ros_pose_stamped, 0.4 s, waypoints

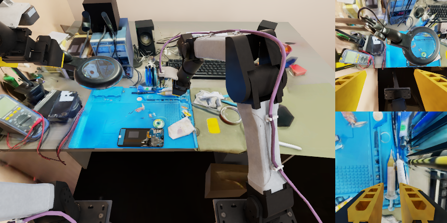R 461 -46 41, 13 37 -92, 99 -2 14, 26. L 272 291 316, 46 0 -89, -2 -100 -1, 93. Camera -69 -14 560, 62 0 -78, -1 -100 0
right_pose: {position: {x: 0.4614, y: -0.0460, z: 0.0407}, orientation: {x: -0.691, y: -0.694, z: -0.183, w: 0.086}}
right_gripper: {position: 0.0259}
left_pose: {position: {x: 0.2719, y: 0.2913, z: 0.3163}, orientation: {x: -0.972, y: 0.010, z: -0.235, w: 0.003}}
left_gripper: {position: 0.0930}

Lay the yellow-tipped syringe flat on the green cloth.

right_pose: {position: {x: 0.4573, y: -0.0510, z: 0.0318}, orientation: {x: -0.697, y: -0.691, z: -0.175, w: 0.086}}
right_gripper: {position: 0.0260}
left_pose: {position: {x: 0.2719, y: 0.2913, z: 0.3164}, orientation: {x: -0.972, y: 0.010, z: -0.235, w: 0.003}}
